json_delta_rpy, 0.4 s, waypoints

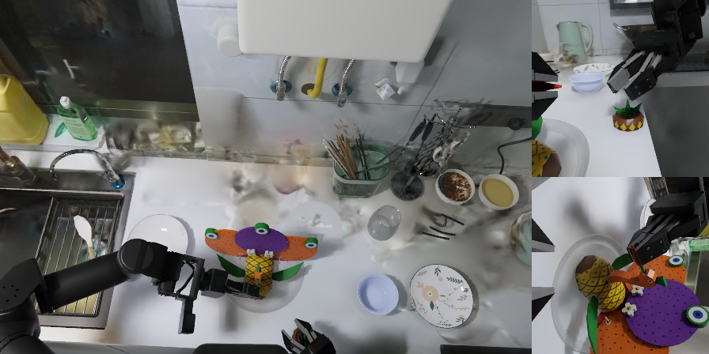R 215 -112 92, 65 57 -50, 66 -75 0, 34. L 296 -5 133, -8 -93 -35, 3 35 -94, 9. Camera 52 -26 1252, 45 0 -89, 5 -100 2

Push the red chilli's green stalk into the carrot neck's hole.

{"right": {"position": {"x": 0.1, "y": 0.0, "z": 0.2}, "rotation": {"roll": 0.0, "pitch": -0.1, "yaw": 0.1}, "grip": 0.33}, "left": {"position": {"x": 5.6, "y": -0.7, "z": 1.0}, "rotation": {"roll": 0.1, "pitch": 0.5, "yaw": 0.0}, "grip": 0.00}}
